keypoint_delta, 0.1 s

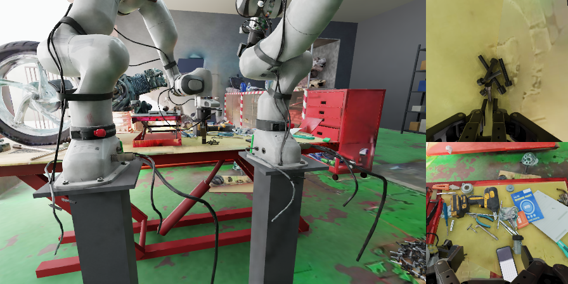R 190 -150 1108, -12 89 44, 98 2 22, 90. L -47 226 1026, 0 100 -1, -4 -1 -100, 12. Camera 233, 0 22 98, 100 0 0

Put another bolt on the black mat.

L500499501500499496501499505
